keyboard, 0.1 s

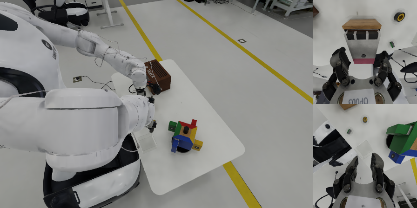R -46 678 390, 7 95 30, 98 0 -21, 38. L -96 767 628, 0 100 -2, 10 -2 -99, 92. Camera 865, 0 78 62, 100 0 0

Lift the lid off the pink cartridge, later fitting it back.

R> x1 L> x6
